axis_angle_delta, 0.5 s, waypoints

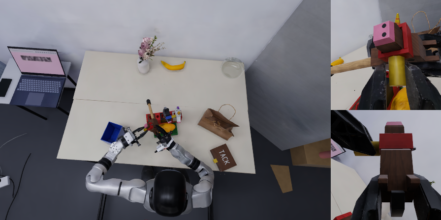R 301 90 224, 59 72 35, 36 -63 69, 26. L 290 135 235, 61 -79 5, -78 -61 -14, 16. Camera 66 27 1124, 35 2 -93, 8 -100 1

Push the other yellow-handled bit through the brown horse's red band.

right position: 0.0 0.0 0.0; rotation: -0.63 0.45 0.64 0.5; gripper: 0.0
left position: -0.8 1.2 0.0; rotation: 0.58 -0.80 -0.14 0.7; gripper: 2.8
